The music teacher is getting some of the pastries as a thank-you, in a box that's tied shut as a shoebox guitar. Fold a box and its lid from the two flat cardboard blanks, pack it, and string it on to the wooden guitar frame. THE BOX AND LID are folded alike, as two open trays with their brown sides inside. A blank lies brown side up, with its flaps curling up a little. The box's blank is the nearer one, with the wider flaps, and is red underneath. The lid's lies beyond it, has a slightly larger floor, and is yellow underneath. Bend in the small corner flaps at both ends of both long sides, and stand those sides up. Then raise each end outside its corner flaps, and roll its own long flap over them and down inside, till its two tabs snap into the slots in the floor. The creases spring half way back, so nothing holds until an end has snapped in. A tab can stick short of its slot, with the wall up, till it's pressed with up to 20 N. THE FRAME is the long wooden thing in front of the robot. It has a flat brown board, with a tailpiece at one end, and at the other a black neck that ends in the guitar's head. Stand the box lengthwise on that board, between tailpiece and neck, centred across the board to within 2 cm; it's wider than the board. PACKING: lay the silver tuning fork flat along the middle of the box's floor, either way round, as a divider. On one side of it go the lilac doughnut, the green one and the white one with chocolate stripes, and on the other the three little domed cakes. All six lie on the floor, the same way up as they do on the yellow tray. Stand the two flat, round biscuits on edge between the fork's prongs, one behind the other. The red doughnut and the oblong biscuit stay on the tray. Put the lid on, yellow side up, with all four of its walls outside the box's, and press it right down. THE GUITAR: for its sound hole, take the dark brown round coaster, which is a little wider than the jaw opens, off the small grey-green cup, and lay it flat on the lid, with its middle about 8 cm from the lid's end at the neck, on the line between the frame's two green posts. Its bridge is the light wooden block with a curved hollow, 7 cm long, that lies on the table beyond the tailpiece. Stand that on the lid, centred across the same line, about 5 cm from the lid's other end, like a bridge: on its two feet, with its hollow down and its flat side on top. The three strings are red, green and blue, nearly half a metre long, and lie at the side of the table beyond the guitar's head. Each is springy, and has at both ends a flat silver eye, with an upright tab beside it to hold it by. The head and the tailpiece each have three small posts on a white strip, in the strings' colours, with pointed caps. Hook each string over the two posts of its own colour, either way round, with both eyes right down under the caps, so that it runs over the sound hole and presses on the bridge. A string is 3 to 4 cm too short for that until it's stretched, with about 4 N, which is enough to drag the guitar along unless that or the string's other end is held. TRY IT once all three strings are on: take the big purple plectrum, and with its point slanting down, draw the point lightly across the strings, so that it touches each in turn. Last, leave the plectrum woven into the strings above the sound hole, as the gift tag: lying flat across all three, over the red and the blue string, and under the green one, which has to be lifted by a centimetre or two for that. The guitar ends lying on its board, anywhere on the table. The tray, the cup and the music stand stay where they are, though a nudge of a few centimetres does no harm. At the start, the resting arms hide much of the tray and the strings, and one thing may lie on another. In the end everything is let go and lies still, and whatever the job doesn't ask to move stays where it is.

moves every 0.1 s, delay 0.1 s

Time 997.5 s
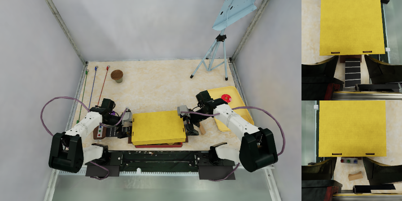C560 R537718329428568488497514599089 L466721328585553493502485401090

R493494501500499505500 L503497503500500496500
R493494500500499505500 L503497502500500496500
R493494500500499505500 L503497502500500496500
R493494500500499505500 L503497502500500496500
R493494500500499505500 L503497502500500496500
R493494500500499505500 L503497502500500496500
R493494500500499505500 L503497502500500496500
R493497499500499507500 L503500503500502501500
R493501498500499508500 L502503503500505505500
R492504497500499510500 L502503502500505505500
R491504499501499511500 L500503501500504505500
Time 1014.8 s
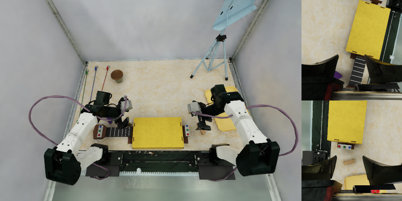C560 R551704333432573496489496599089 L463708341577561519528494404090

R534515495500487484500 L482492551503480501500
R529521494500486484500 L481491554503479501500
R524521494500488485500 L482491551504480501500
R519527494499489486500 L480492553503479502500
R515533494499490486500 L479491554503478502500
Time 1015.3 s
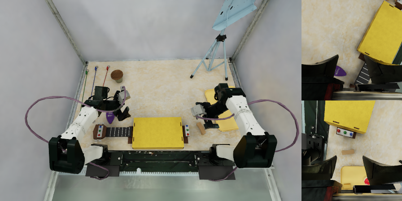C560 R561708335447584492476494597089 L457710355570564533549492413090

R511535493498492487500 L480490552504480502500
R508537493498491487500 L478490554504479502500
R508538496499492487500 L477491555504478502500
R508535496499493488500 L478490552504479501500
R507526495499496491500 L476490554504478501500
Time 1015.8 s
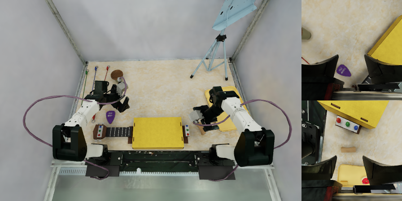C560 R564719335459591489466497594089 L452712369559567546567492426090

R505516495499498494500 L475490555504477502500
R504511493498499496500 L476489552505478502500
R503509491496500497500 L475489554505478502500
R502509488495500497500 L474490554504477502500
R502509488495500498500 L475489552504478502500
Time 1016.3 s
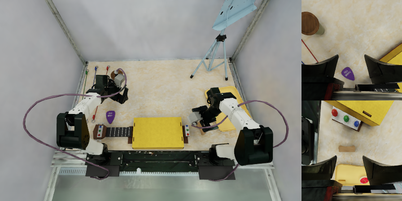C560 R565722336464593491464495593089 L446714383545569556582493443090

R502509487495500498500 L473489554505477502500
R502509487495500498500 L472490554504476502500
R502509487495500498500 L473489550504478502500
R502509487495500498500 L472490553504477502500
R502509487495500498500 L472490549504477502500
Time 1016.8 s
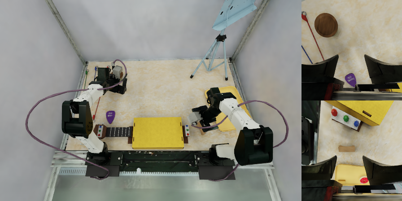C560 R565722336464593491464495593089 L440716399529572563593495463090

R502507489495500498500 L473490548504478502500
R501503493497500498500 L477490536504483502500
R500501496 L478489531504485502500
R500501496 L479489527504486502500
R500501497 L480489529504487502500
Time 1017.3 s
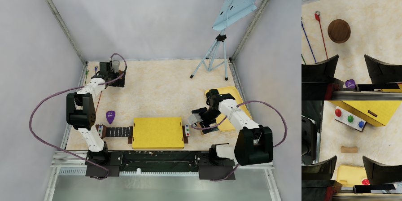C560 R566724334465593488464499593089 L435717410516572567598497480090

R501501497 L481491525503488502500
R500501497 L482493522502489501500
R500501497 L483492519502490501500
R500501497 L483492518502491501500
R500501497 L483492517502491501500
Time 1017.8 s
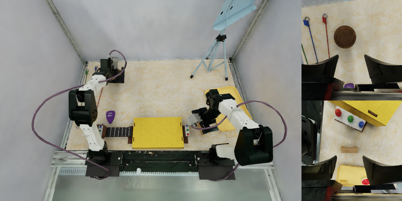C560 R566724334466593488464499593089 L433717416509572569599498489090

R500501497 L483493517502491502500
R500501497 L484493514502492502500
R500501497 L486492512502494501500
R501500498 L488492509502495501500
L489491509503496501500
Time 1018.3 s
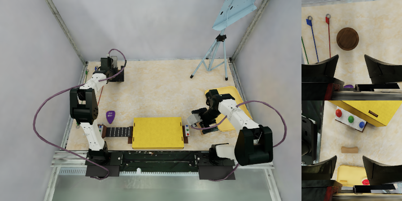C560 R565724334466593488464499593089 L432717418505572569600498494090

L488491510503496501500
L489491510503496501500
L489491509503496501500
L489491509503496501500
L489491509503497501500
L489491510503497501500
L489491510503497501500
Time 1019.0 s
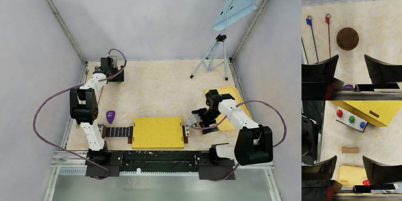C560 R566724333466593487464500593089 L432717418505572569600498494090

L488491509503497501500
L488491509503496501500
L488491510503496501500
L489491509503497501500
L489491509503497501500
L489491510503497501500
L489491510503497501500
L489491509503497501500
L489491509503497501500
L488491510503497502500
L488491510503496502500
L488490510503496502500
L488491510503497501500
L489491510503497501500
L490491509503497501500
L489491509503497501500
L489491509503497501500
L489491509503497501500
L489491510503497501500
L489491509503497501500
L490492509502497501500
L492493508502497501500
L493493507502498501500
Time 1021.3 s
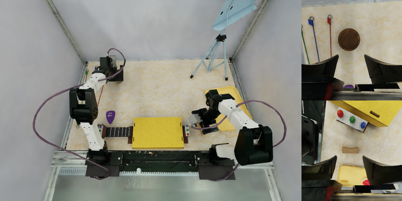C560 R566724333466593486464501593089 L430716419505572569600498495090

L493494506502498501500
L493495506502498501500
L493495506502498501500
L493495506502498501500
L493495506502498501500
L493495506502498501500
L493495506502498501500
L494495506
L495495505
L498496504
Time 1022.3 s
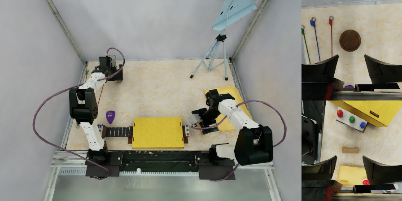C560 R566724333466593486464500593089 L429716420504571570600498496090

L500498502
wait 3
R500509501 L500508504
R499518501 L499517507
R499524501500501500500 L499524510
R500526498 L499525510500499500500
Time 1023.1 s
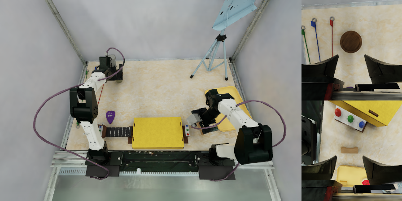C560 R565725334466593487464500593089 L429717421503571570600498497090

R501522497 L498519509
R500519498 L499511509
R500519498 L499503509
R500519496 L499500510503500500500
R501516495 L500497508503500500500
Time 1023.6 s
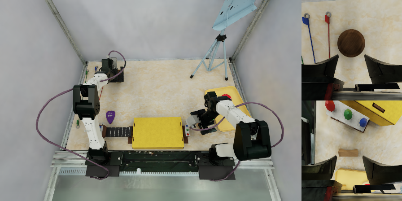C560 R565731335466593487464499593089 L429725424503573569600499497090

R501514495 L500497508
R500514494 L500498507
R500516493 L500499508
R500517492 L500501508
R501514493 L500501506
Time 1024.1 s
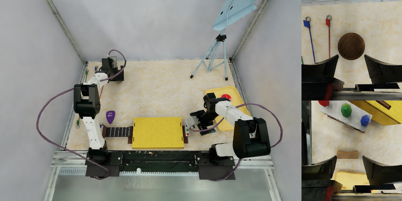C560 R565735335466593488464499593089 L429725426503572570600499497090

R501511493 L500500504
R501508494 L499498503
R501508492 L500497502
R501508491 L500497502
R501508491 L500497502
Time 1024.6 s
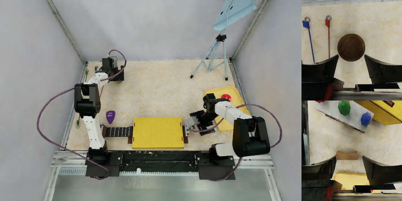C560 R565736336466593488464498593089 L429726427503572570600499497090

R501507491 L500497502
R501507491 L500497502
R501507491 L500498502
R500507491 L500497502
R500507491 L500497502
R500506492 L500498502
R501505494 L500498502
R501505494 L499498502
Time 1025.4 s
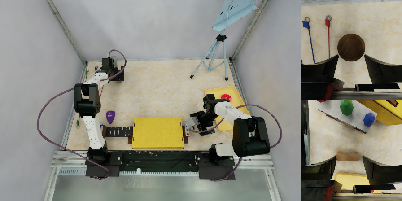C560 R565737335466593488464499593089 L429726427503572570600499497090

R501504495 L500498502
R500503496 L500498502
R500502497 L500497502
R500502496 L500498502
R500502496 L500498502
R500502496 L500498502
R500502496 L500498502
R501502497 L500498502
R501502497 L500498502
R501502497 L500498501
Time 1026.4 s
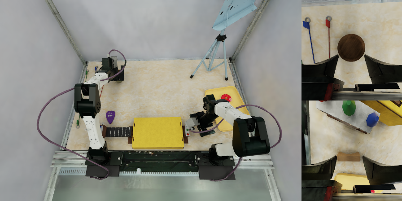C560 R565737334466593487464499593089 L429726427503571570600499497090

R500502497
R500502497
R500502497
R500503496
R500504494498501501500
R500503495
R500502497
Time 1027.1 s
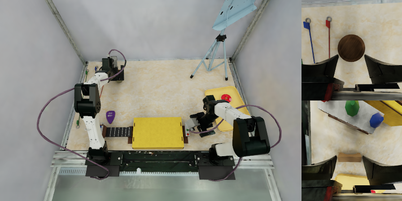C560 R566738333466593487464500593089 L429726427503571570600499497090

R499500500
R499499501500500500500
hold
R499499502
R500499502
R500498502
R499498502
R499498502
R499498502
R500498502
R500498502
R500499502
R500498502
R500498502
R500498502
R500498502501501500485 L500500500500500500495
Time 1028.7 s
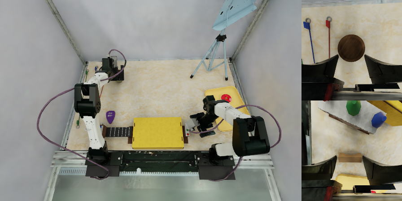C560 R566738333466593486464501593089 L429726427503571570600499497090

R499498502501501500485 L500500500500500500495
R499498502501500500489
R500498502
R500499502
R500499502
R500498502501501500488 L499500500500500500493
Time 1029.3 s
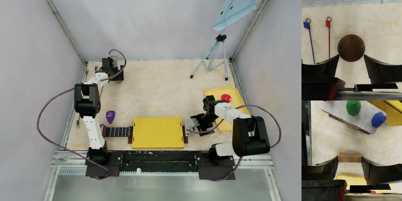C560 R566738333466593486464501593075 L429726427503571570600499497085

R500498502501501500488 L500500500500500500493
R500499502501501500491 L500500500500500500495
R500499502501501501491
R500499502501501501491
R499498502
R499498502
R499499502
R499499502
R499499501
R499498502
R499499501
R499499502
R499498502
R499499502
R499499502
R499499502
R499499501
R499499501
R499499501 L500500500500500500493
R499499502 L500500500500500500493
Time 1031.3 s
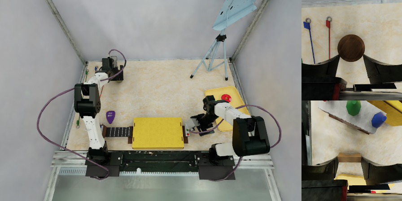C560 R566738333466593486464501593073 L428726427503571570600499497081

R499499502 L500500500500500500493
R499499501 L500500500500500500504
R499499502
R499499501
R499498502
R499498502
R499499501
R499499501
R499499501
R499499502
R499499501
R499499501
R499499501
R499499501
R499499501
R499499501
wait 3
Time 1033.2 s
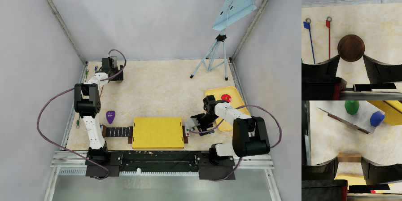C560 R566738334466593487464500593073 L428726427503571570600499497080

R499487500 L500497500
R499475500 L500494500
R500464500 L500491500
R500457501 L500489500
R500445498 L502476489
R500434494495499500490 L505464477
R487441489495502500490 L509459465500502500500
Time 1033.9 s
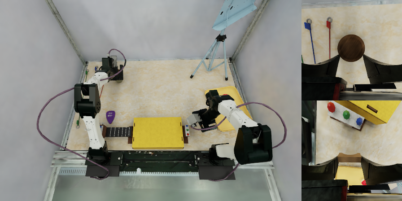C560 R566724336465593491465496594073 L428724427503571570600499497080

R474456484494505500490 L512458456500504500500
R465473477492507500490 L515467453499506500500
R461484478492510500490 L516487453496509501500
R462488487495513500490 L519502453494512501500
R462491491497514500490 L520510453493515501500
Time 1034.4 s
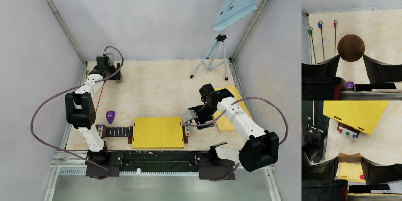C560 R556711332466593489467499594073 L429708415503568574600499496080

R460493496499514501490 L521509453494517501500
R457493499501515501490 L523504452496519501500
R453493501502516500490 L524501451497520500500
R451493503503517500490 L526500449497521500500
R460494507503515500490 L522502459497518500500
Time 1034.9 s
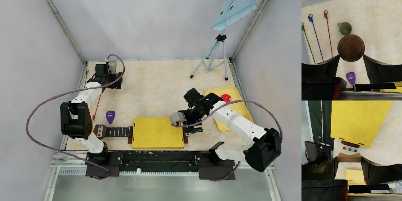C560 R541710326465593488476503597073 L433709400513570570598500481080

R465501509503515500490 L523505456496519500500
R469506509504515500490 L523508453496520500500
R466510508504513501490 L525510444495522500500
R473508507504510501490 L521508455495518500500
R479513507503509500490 L521506458496518500500
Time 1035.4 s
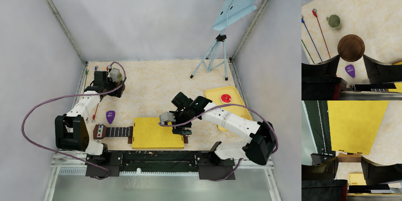C560 R530711325464593493489503599073 L438708386525571566593501464080

R485516506503508499490 L520508460495517500500
R486518505503507499490 L520513456494517500500
R487517504503506499490 L519512458494516500500
R488513505503505500490 L517510464494514499500
R490510506503504500490 L515511471494512499500
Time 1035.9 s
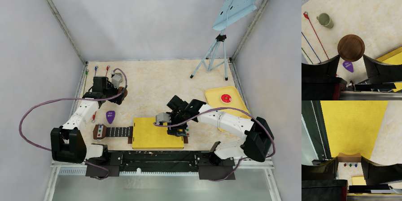C560 R525716325464593495496503600072 L442706376533571563587502451080

R492511506503502500490 L512512477494509499500
R493513505503501500490 L510513481494507499500
R494514504503501499490 L509513483494506499500
R495514504503501499490 L509511484495506499500
R494513505503501500490 L509511485495506499500
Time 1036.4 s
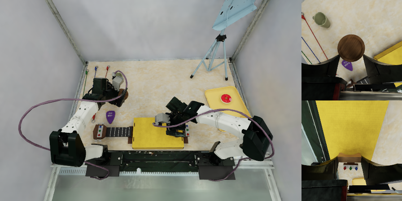C560 R525719325463593496499503600072 L443706373535571561585502448080

R495513505503500500490 L509511485495506499500
R495511505503500500490 L509511485495506499500
R495508505503500500490 L509511485495505499500
R495506505503500500490 L509511485495505499500
R495505505503500499490 L509511485495505499500
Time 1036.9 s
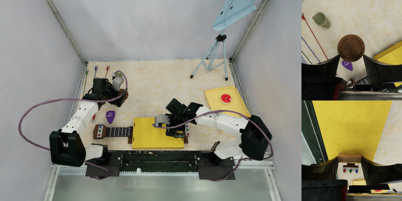C560 R524721325463593497499503600072 L444707373535571561585502447080

R496505504 L509511486495505499500
R496505504 L508510486495505499500
R496504504 L508511486495505499500
R496504504 L508511486495505499500
R496504504 L508510486495505499500
R496504504 L508510486495505499500
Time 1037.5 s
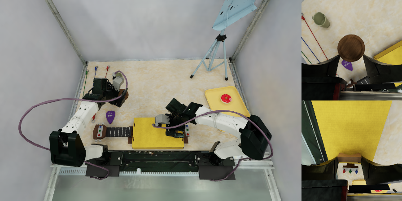C560 R524722325463593497499503600072 L444707373536571560585502447080

R496503504 L508510486495505499500
R497502503 L508510486495505499500
R499500502 L508510486496505499500
L507509488496504499500
L506508489497504499500
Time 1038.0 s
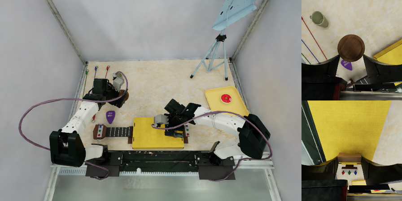C560 R523723326464593499499501600072 L444707371536572559584502446080

L506506491497504499500
L506506491497504499500
L506506491497503499500
L506506491497503499500
L506506491497503499500
L506506491497503499500
L506506491497503499500
L505506491497503499500
L505506492497503499500
L503504494
L502503496
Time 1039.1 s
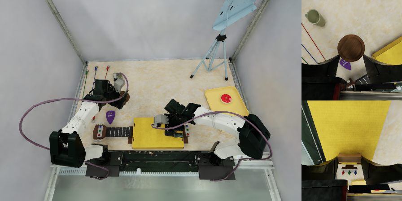C560 R523723326464593499499501600072 L445708370538573557583500445080

L502503497
L502502497
L501502497
L501502497
L501502498
L501502498
L501502498
L501502498
L501502498
L501502498
L501502498
L501502498
L500502499
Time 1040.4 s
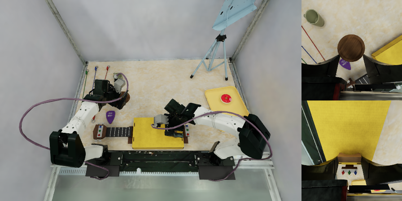C560 R523723326464593499499501600072 L446709369539573556583499444080

L500502499
hold
hold
R500500500500500501514
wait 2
R500500500500500500490
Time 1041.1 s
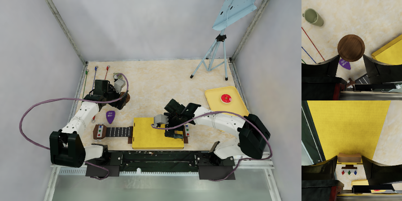C560 R523723326464593499499501600085 L446709369539573556582499443080

R500500499500500500489
R500500499500500500492
hold
hold
hold
R501500500500500500511
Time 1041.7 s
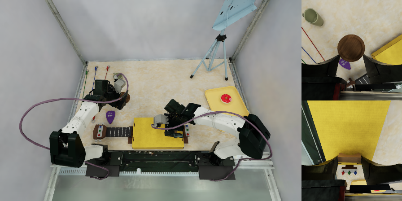C560 R523723326464593499499500600075 L446709369539573556582499443080

R501500500500500500511
R501500500500500500509
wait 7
R501489500
R501478500
R502468499
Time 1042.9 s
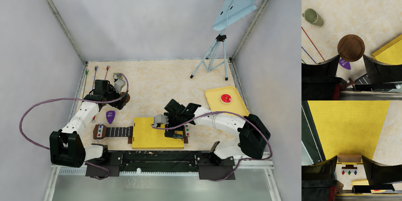C560 R523722326464593499499501600086 L446709369539573556582499443080

R501459501
R505461499500500499487 L510500488500503500500
R511467495499500496487 L519500476500506500500
R516473493499500494490 L527499466500508500500
R515480494499500494500 L520495473501505500500
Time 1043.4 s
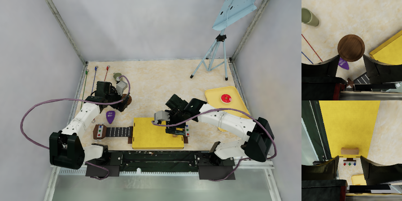C560 R524711326463593500499500600074 L450710365542574553579499439080

R515479494500500494484 L517495474501503500500
R516478494500500494484 L517499472499503501500
R517474494500500494488 L520502465498504501500
R513478495500500495500 L516501472498503501500
R514478495500499495484 L514500473499501501500
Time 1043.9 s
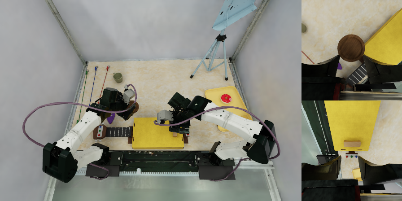C560 R530704324469595499499500600058 L461709352550573547570499428080

R516478494500499494484 L515501472498501502500
R518475493500499494488 L519502467498502502500
R515478495501499495500 L515500473499501501500
R515479495501499495492 L511502478499500501500
R515480494500499494492 L510503480499499502500
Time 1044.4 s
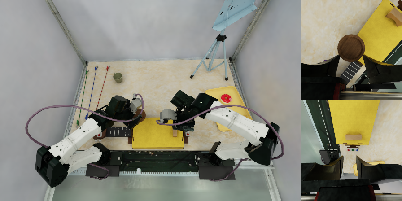C560 R534698322473596500500500600041 L470709340555573541561499421080

R515479494500499494486 L513505477499500502500
R515477494500499494491 L517505473499502501500
R512483495500499495494 L515510475500501501500
R509488496500499496500 L513513479500500501500
R506493498 L512514485501499500500
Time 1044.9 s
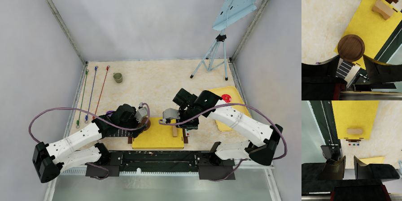C560 R538693321478598500500500600027 L477712328557575533552498415080

R503494499 L512510491502498499500
R502493500 L512506496503497497500
R501493500 L511502500503497497500
R501493500 L508504504503496497500
R500493501 L506505507503495498500
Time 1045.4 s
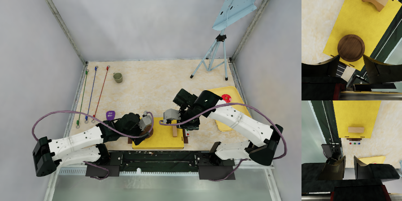C560 R539693320480598499500501600027 L480717321558576530548498412080

R500493501 L504506508502495498500
R500493501 L504506507502495498500
R500493501 L504505508502495498500
R500493501 L504505507502496498500
R500495500 L504503508503496498500
